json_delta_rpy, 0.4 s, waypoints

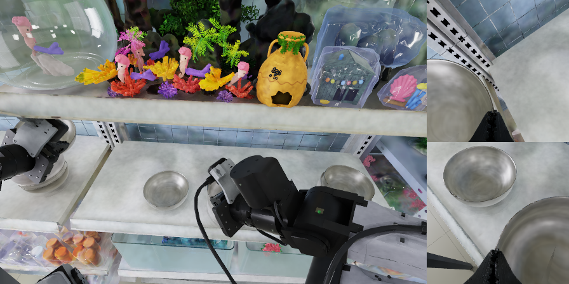R 180 -29 125, 55 52 -65, 67 -74 -3, 2. L 289 319 202, 84 -25 -49, -47 -78 -41, 3. Camera -83 -4 555, 73 -5 -68, -5 -100 2

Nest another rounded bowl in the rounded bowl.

{"right": {"position": {"x": 8.0, "y": -1.4, "z": -9.2}, "rotation": {"roll": 0.2, "pitch": -1.2, "yaw": -2.6}, "grip": 0.00}, "left": {"position": {"x": -10.9, "y": -54.7, "z": -20.1}, "rotation": {"roll": -2.4, "pitch": 4.6, "yaw": -0.9}, "grip": 0.00}}
